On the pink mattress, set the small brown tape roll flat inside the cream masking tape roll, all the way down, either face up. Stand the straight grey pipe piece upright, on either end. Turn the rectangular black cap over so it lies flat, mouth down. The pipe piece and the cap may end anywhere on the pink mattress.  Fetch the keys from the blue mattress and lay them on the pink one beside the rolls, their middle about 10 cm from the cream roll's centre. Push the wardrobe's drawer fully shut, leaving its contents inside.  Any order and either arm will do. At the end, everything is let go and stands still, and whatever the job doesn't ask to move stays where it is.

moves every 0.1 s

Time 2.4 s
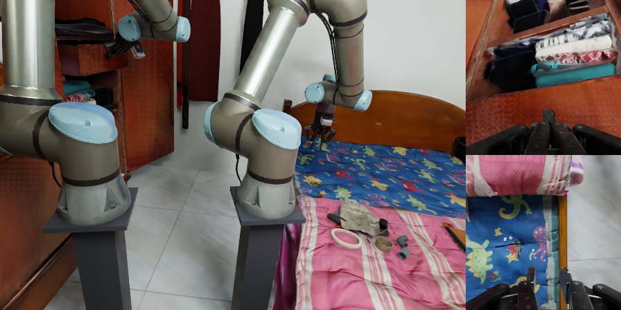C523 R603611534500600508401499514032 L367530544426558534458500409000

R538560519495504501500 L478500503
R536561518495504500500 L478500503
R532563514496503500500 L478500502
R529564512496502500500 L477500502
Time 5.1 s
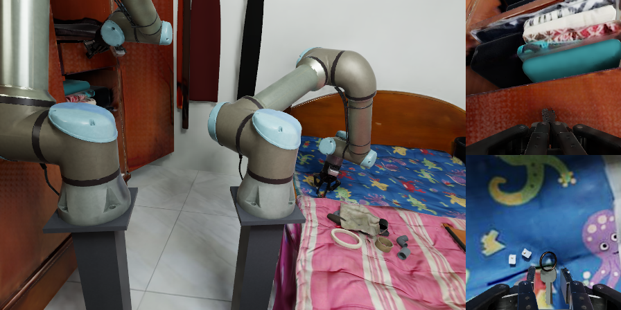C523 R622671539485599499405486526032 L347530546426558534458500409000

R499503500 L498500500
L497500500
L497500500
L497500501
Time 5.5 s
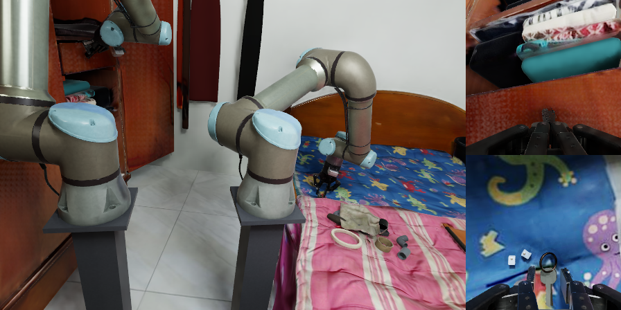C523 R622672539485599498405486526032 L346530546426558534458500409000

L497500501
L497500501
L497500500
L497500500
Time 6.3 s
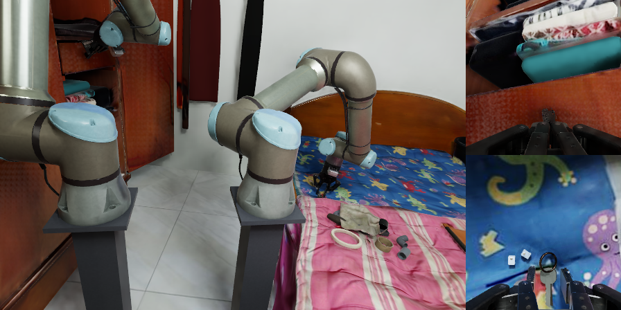C523 R622672539485599499405486527032 L346530547426558534458500409000

hold
R500501500500500499500
R499502500499500497500
R499503499499500496500
R498502498
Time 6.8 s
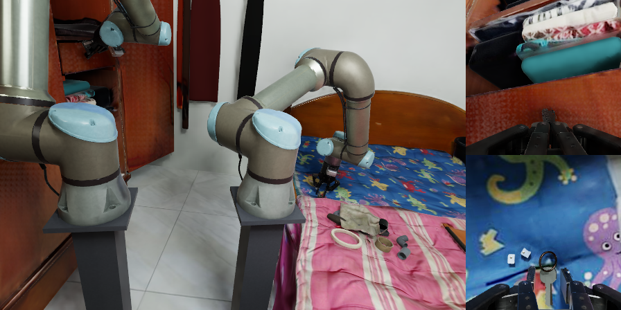C523 R622672539488599498404489527032 L346530546426558534458500409000

R499502498
R499502499
R499502499
R499503499
R500500500
hold
R500499499
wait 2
R500499499500500500468 L509498498
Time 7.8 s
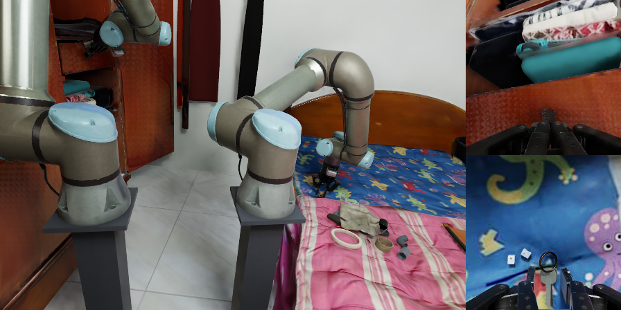C523 R622673539489599498404490527032 L346530546426558534458500409000

R500499499500500500468 L518496495
R500499499500500500470 L531494491
R500499499500500500479 L536493489
R500499500500500500479 L540492487500500500540
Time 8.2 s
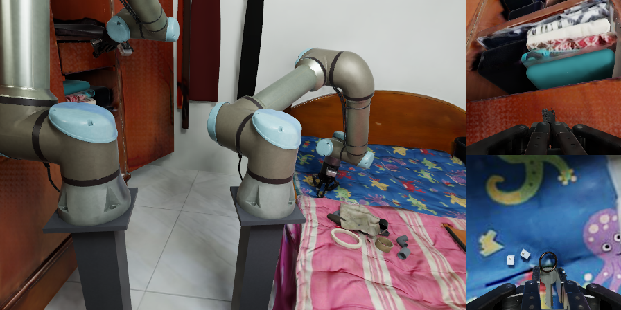C523 R622672539489599498404490527022 L357528543426558534458500409001

R500499500500500500479 L539491485500500500540
R501492500 L538491483500500500540
R502485499 L538490482500500500540
R503467495500499499490 L529493486500500500540
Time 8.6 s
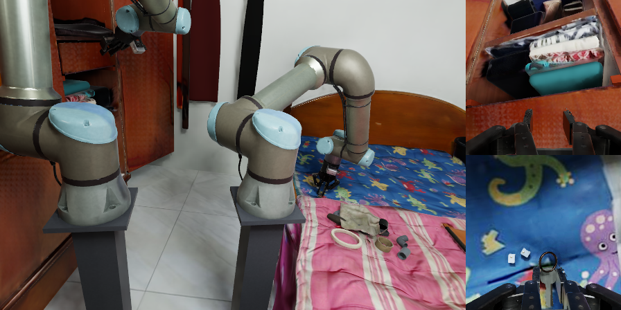C523 R622669539489599498404489527022 L371525537426558534458500409045

R503455491 L522494490500500500540
R503442485500497498490 L509498496500500500536
R502438481501497499490 L504499498500500500523
R502438474501496498490 L499501500500500500510
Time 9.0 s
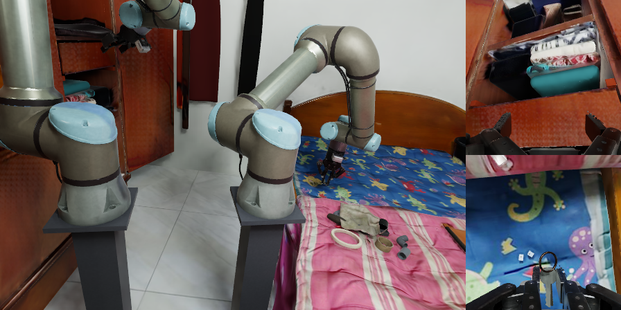C523 R623649533490600498403491523022 L375524535426558534458500409087

R502442470501497498490
R502450463500497498490
R502455459500497498490
R502462452500496498490
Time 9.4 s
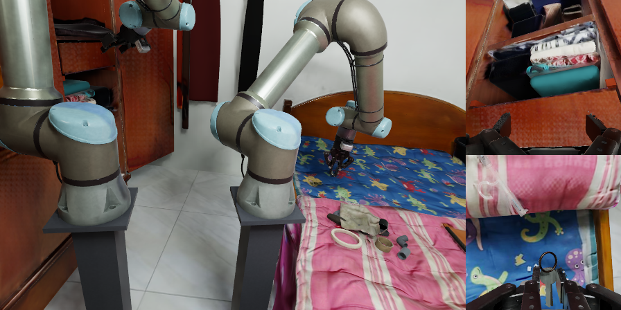C523 R623631520493600498402493519022 L375524535426558534458500409088

R502466448501496498490
R502473442501497498490
R502478438501497498490
R502482434500497498490
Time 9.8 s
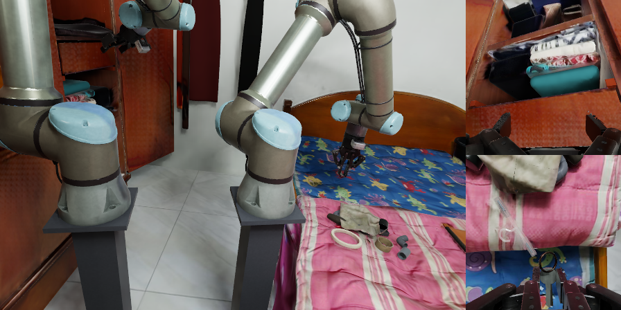C523 R623622498495600499401495515022 L375524535426558534458500409088

R502483432500496498490
R502484432500496498490
R502484432501496498490
R502484432501497498490
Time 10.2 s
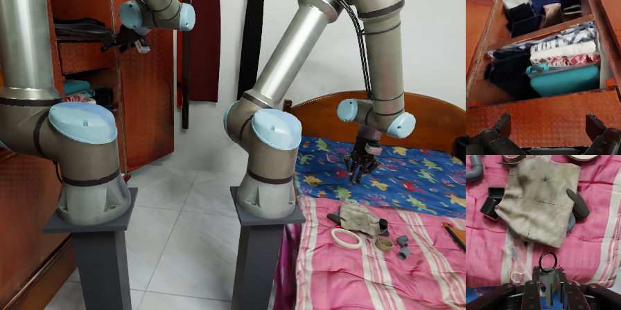C523 R624616473497600499401497510022 L375524535426558534458500409088

R501484432501497498490
R501484434500497498490
R501484434500497498490
R501488449500497498490
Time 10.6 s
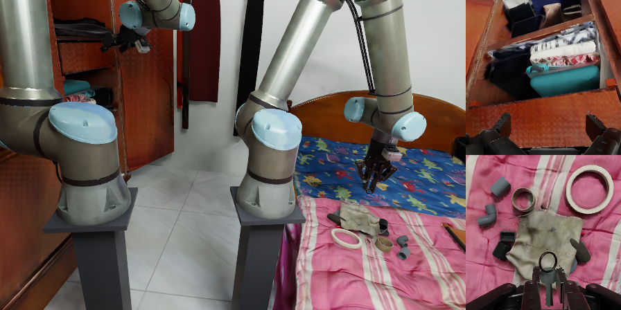C523 R624611449499600500400499506022 L375524535426558534458500409088

R501491463
R500496484
R500497492
hold
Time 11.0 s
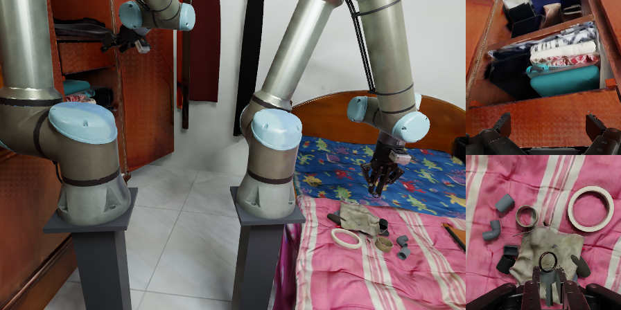C523 R625609443500600500400500505022 L375524535426558534458500409088

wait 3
R495508483499504502490
R490515466498508503490
R485524447497512505490
R484526442497513505490
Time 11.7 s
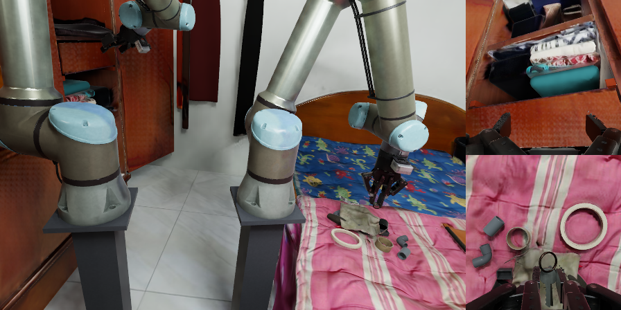C523 R621615430496600498401496515022 L375524535426558534458500409088

R482528437496514505490
R482528438496514505490
R483529442496513505490
R484531446497512505490
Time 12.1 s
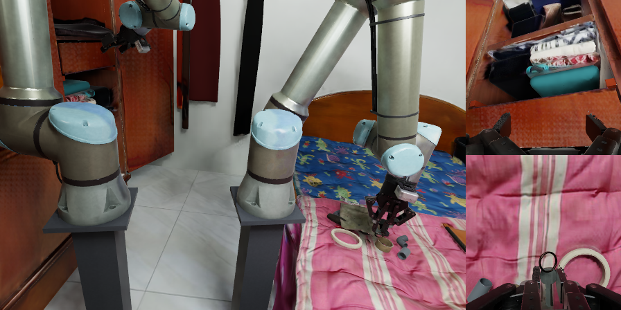C523 R615625407489599494406491532022 L375524535426558534458500409088

R486533460497508504490
R488535471498506503490
R492532487
R494528493
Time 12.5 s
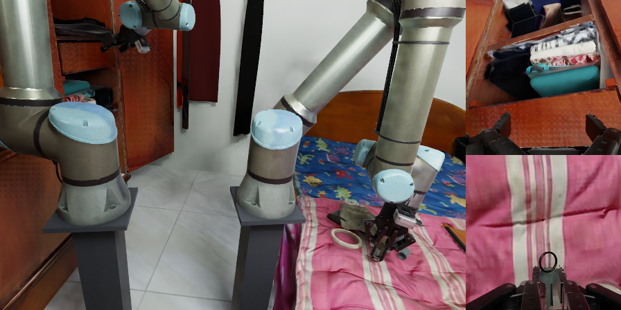C523 R611637398485599493409489539022 L375524535426558534458500409088

R497518499
R498512499
R500505499500500500515
R500502499500500500515
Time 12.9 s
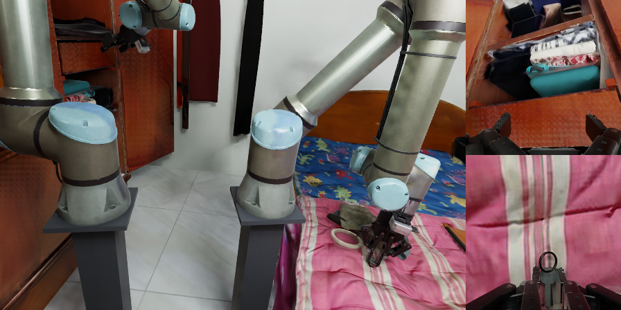C523 R610641398485599493409489539025 L375524535426558534458500409088

R501500499500500500515
R501500500500500500508
hold
hold
R502494500
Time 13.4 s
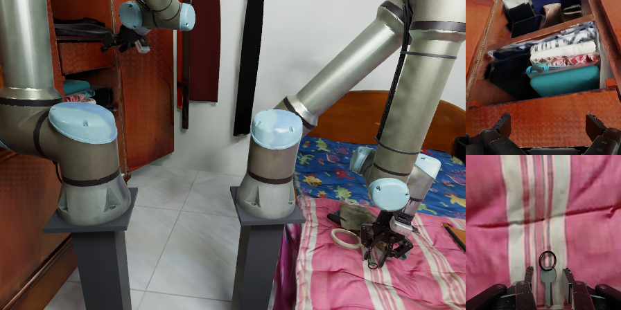C523 R610641398485599493409489539037 L375524535426558534458500409088

R503487501500499500500
R510482507502491499500
R515483513504484499500
R523489522506474499526
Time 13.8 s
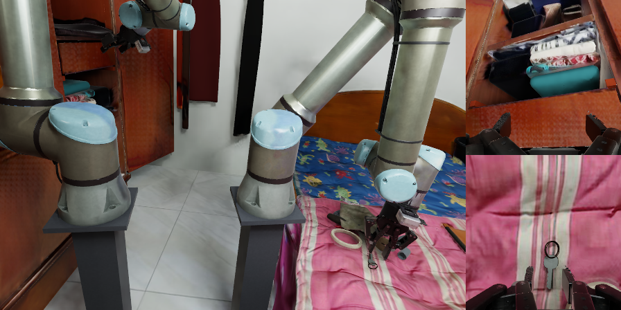C523 R614636401486599494404488526037 L375524535426558534458500409088

R527494526507469499526
R531498529508464498525
R530498529508463499513
R530499530508463499500
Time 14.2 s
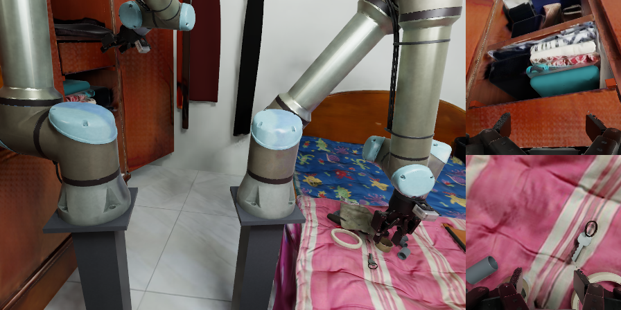C523 R625634411489599499402489481063 L375524535426558534458500409088

R530499530508463499500
R526502527508467499500
R523504525507470499500
R513510516504481500500
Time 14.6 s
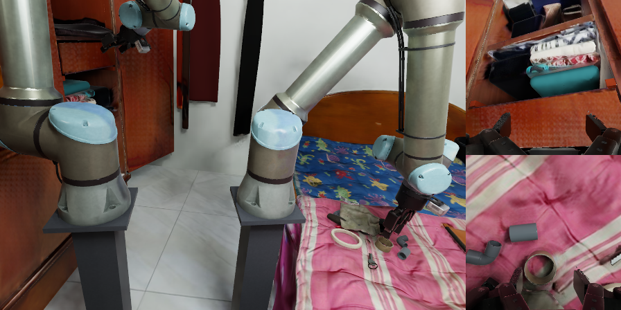C523 R634634420490599504416494446063 L375524535426558534458500409088

R506513509502490500500
R500510502
R500504501
hold
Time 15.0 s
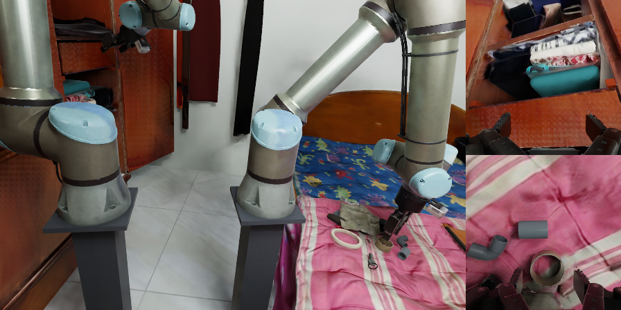C523 R635638422490599505421495439063 L375524535426558534458500409088

hold
R499508501
R498516501
R497522501499500500500
R497522501
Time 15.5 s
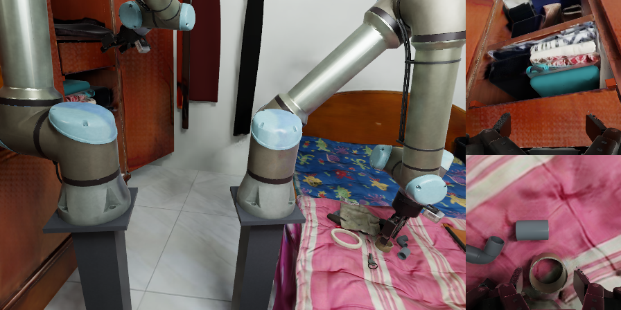C523 R634643422490599504421495439063 L375524535426558534458500409088

R498516501
R499511500
R500504500500500500460
R500502500500500500460
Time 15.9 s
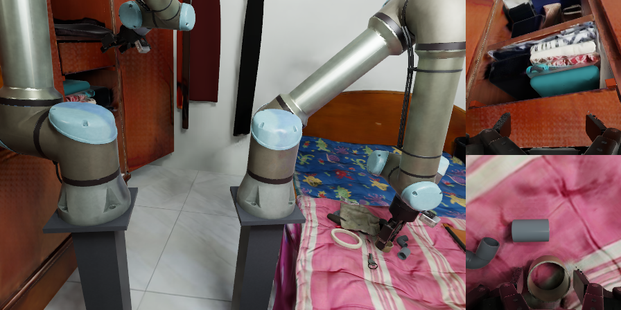C523 R634647422490599504421494439062 L375524535426558534458500409088

R500500500500500500460
R500500500500500500460
R500500500500500500460
R500500500500500500460
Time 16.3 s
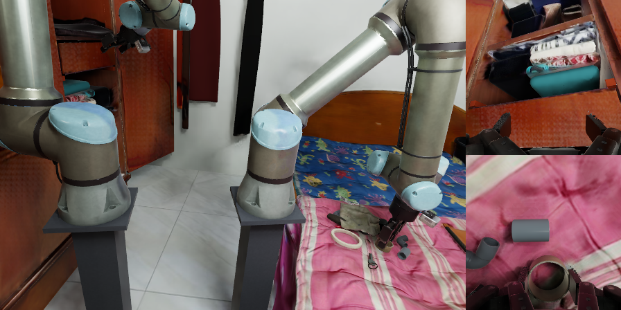C523 R634647422490599504421494439049 L375524535426558534458500409088

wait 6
R502492499
R505484499
R502466496499493500490
R498455493499488500490
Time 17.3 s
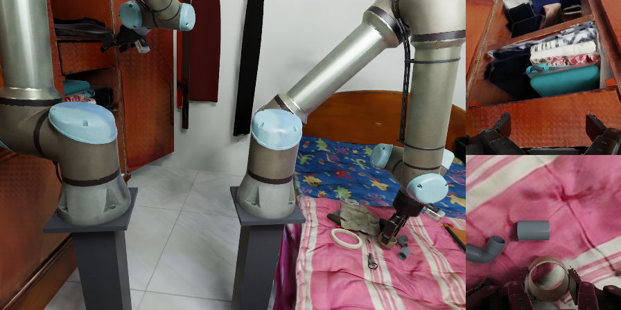C523 R634639422490599503424494435049 L375524535426558534458500409088

R486443489499479500490
R478440487500474500490
R465446487499470500490
R457456489499470500490
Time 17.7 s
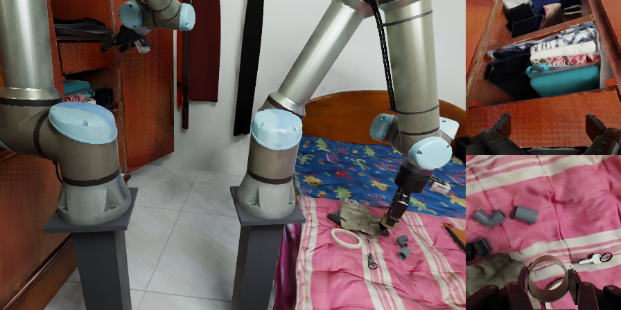C523 R625619418489599499449493414049 L375524535426558534458500409088

R448483496499470500490
R447502501499470500490
R452530508499470500490
R460543511499470500490
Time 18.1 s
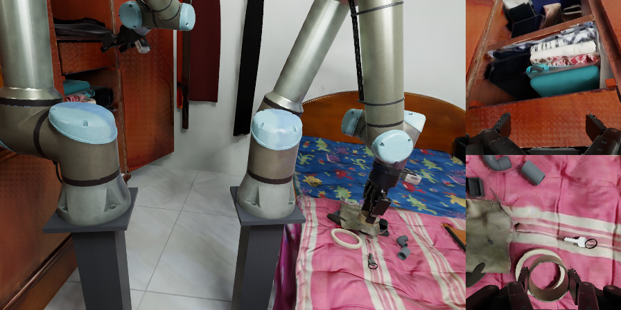C523 R607621418491599494485492401049 L375524535426558534458500409088

R471545511499477501490
R480535509499483501490
R491517505500492500490
R496507502500496500490
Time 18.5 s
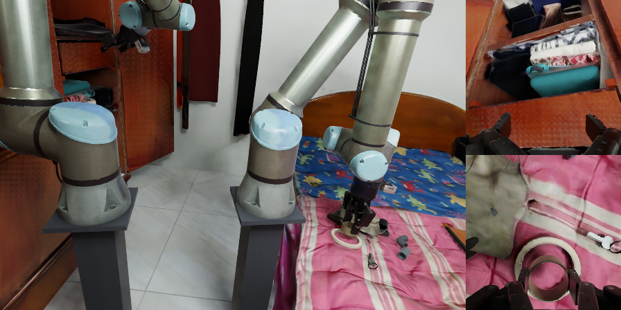C523 R601632421492599491505492400049 L375524535426558534458500409088

hold
hold
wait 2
R499505499
R499510498
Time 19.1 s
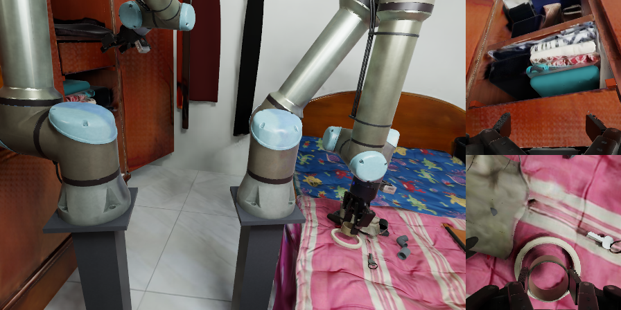C523 R601633421492599491505492400049 L375524535426558534458500409088

R498514498499501501490
R498514498
R499511498
R499508499
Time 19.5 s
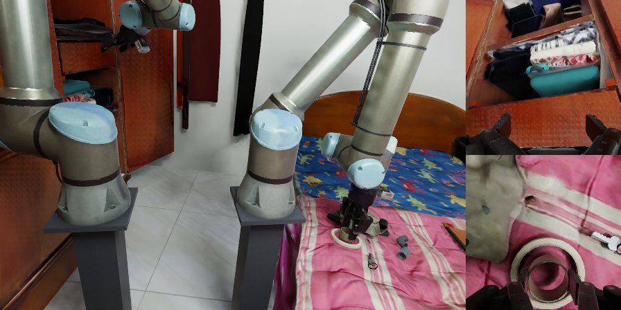C523 R600638420491599490505491401049 L375524535426558534458500409088

R500504499500500500514
R500502500500500501513
R500500500500500500513
R499500500500500500507
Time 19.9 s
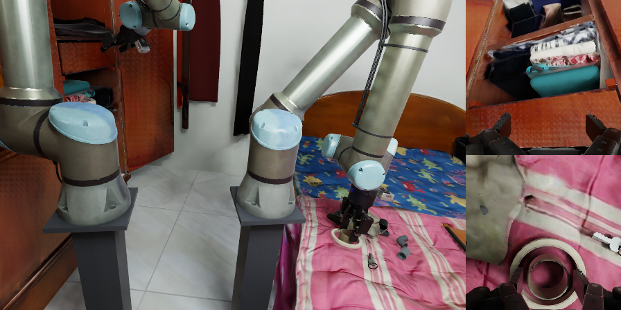C523 R600638420491599490505491401062 L375524535426558534458500409088

hold
hold
hold
R502492500500499501500
R505484501
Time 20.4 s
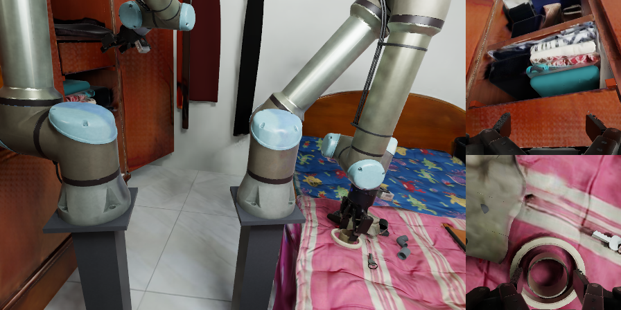C523 R600637420490599490505491401062 L375524535426558534458500409088

R523475500497492505476
R538472498495487508476
R559477496492479512478
R566485495491477514493
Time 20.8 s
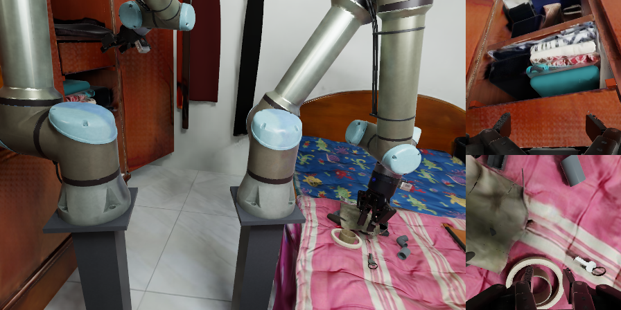C523 R615628420482596481524486404038 L375524535426558534458500409088

R572499495490475516500
R570507494491476516500
R563521494491477515500
R555528494492479514500
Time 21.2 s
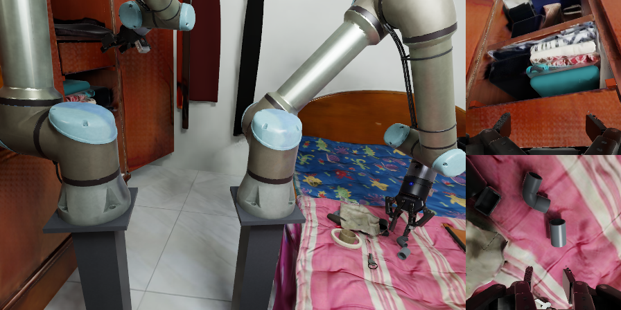C523 R640632417472588462555483418038 L375524535426558534458500409088

R533528495495486509500
R517523495498493505500
R503512497
R502505498
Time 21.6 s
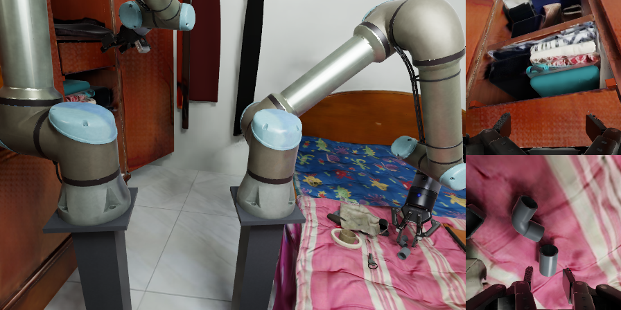C523 R646639416470585457564484425038 L375524535426558534458500409088

hold
hold
R501506498498500502500
R501513496496501503500
R500518495496501504500
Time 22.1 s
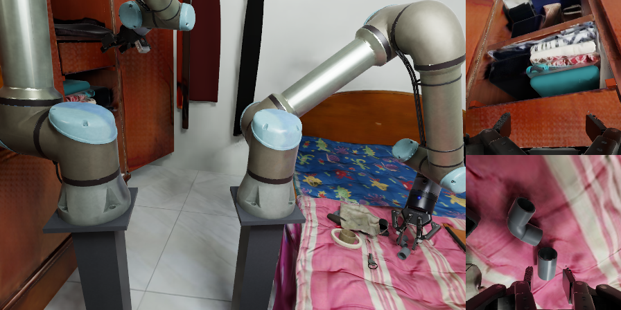C523 R646642415468583455564483425038 L375524535426558534458500409088

R499518495497501503500
R499513496
R500509497
R500503498500500500463
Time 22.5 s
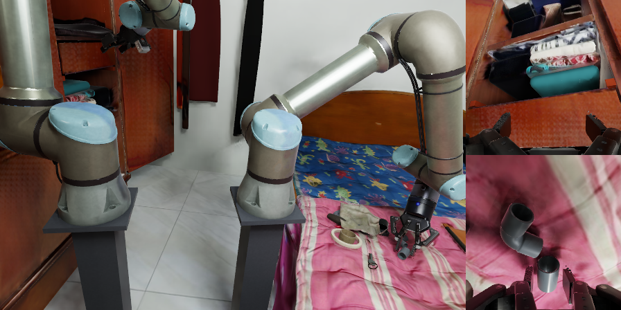C523 R646647414466581453564483425037 L375524535426558534458500409088

R500502499500500500463
R501500500500500500464
R500500500500500500475
R501494502500500500475
R502488503500500500475
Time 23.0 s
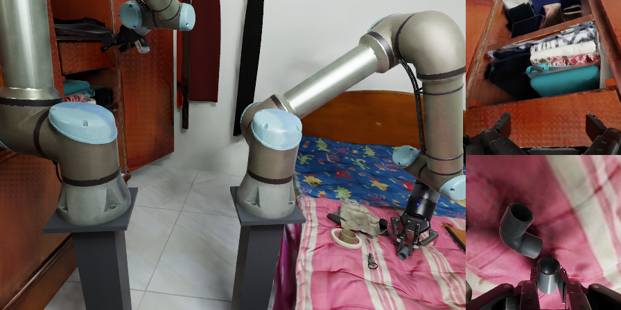C523 R646646414466581453564483425026 L375524535426558534458500409088

R505482503505499495490
R508480501510499490490
R510483493518497483490
R511487488522496480490
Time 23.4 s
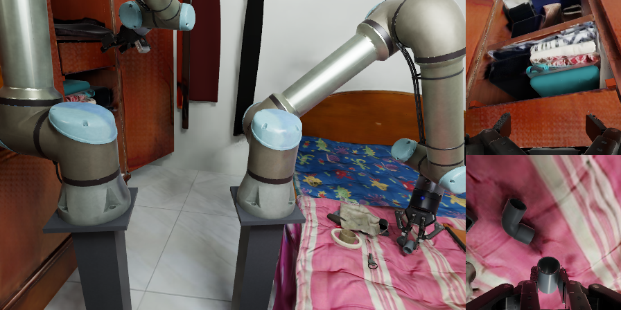C523 R649640413479592466563486424026 L375524535426558534458500409088

R512492484525495476490
R512493484526496475490
R513496483527496475490
R513496482527495475490
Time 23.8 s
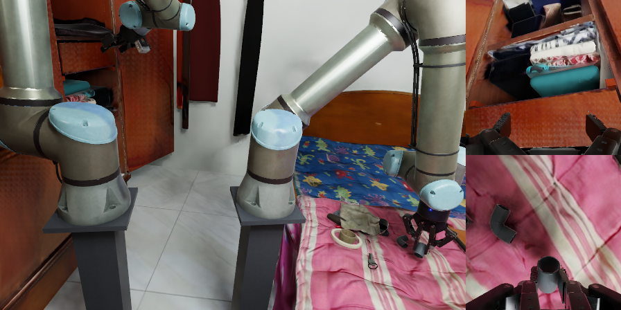C523 R653638407511599499564492424026 L375524535426558534458500409088

R513498482526495475490
R511499483526495475490
R512501483527496476490
R511502483527495475490
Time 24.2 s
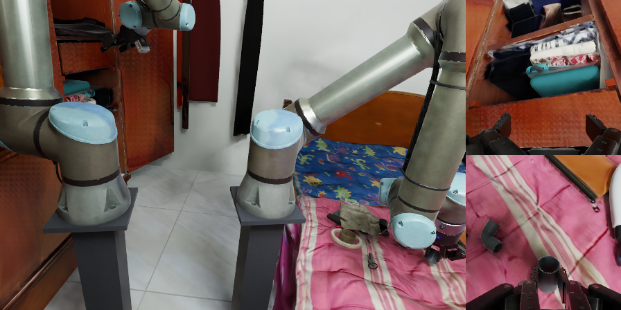C523 R658637401540586533567497426026 L375524535426558534458500409088

R511504483526496476490
R510505483525496476490
R509504487520497482490
R506503490514497486490
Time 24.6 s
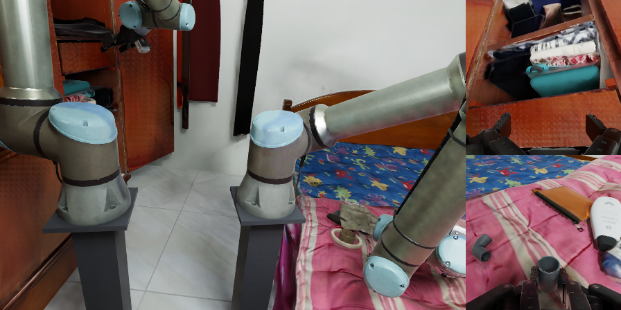C523 R662639396558559557570500429026 L375524535426558534458500409088

R502502496506499494490
R501501498502500497490
hold
hold
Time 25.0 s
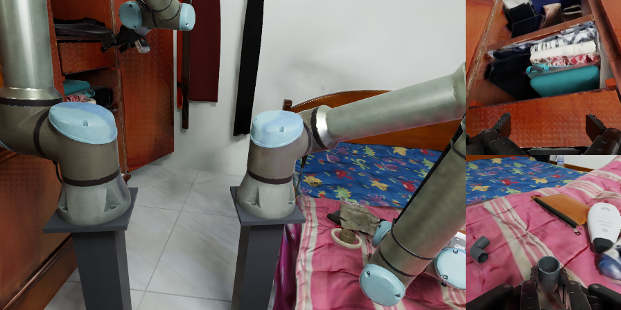C523 R662639395560554559570499429026 L375524535426558534458500409088

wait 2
R499503501
R499506501501499500490
R499507501
R500506500
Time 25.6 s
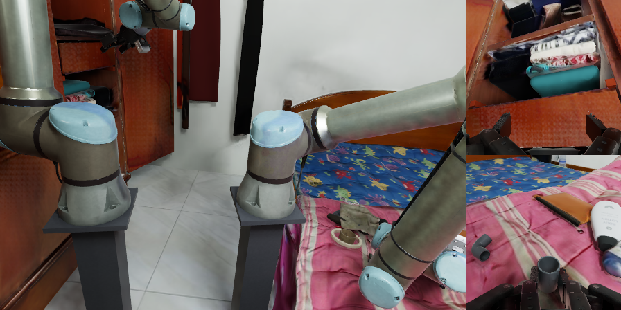C523 R662641396559554560571500430026 L375524535426558534458500409088

R500503499500500500521
R500501498500500500521
R500500498500500500521
R501499498499500500513
